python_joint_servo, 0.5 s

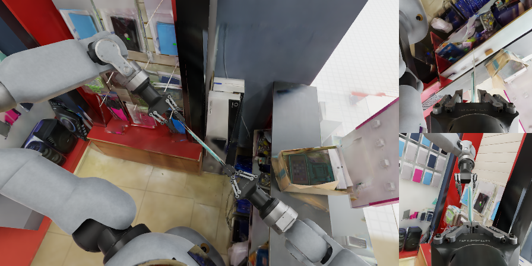R joints -136 -45 81 129 66 25 2, 317 128 278, 10 99 -3, 95 -8 30, 2. L joints 46 42 4 -107 100 30 -76, 312 294 306, 13 -74 -66, 95 -9 29, 30. Camera 96 19 858, 38 34 -86, 67 -74 0
right.servo_j([-2.375, -0.780, 1.418, 2.243, 1.160, 0.440, 0.029])
right.gripper.move(0.002)
left.servo_j([0.807, 0.741, 0.073, -1.863, 1.742, 0.531, -1.318])
left.gripper.move(0.030)

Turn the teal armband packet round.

right.servo_j([-2.375, -0.779, 1.418, 2.243, 1.160, 0.441, 0.024])
right.gripper.move(0.000)
left.servo_j([0.805, 0.748, 0.072, -1.864, 1.741, 0.527, -1.305])
left.gripper.move(0.050)
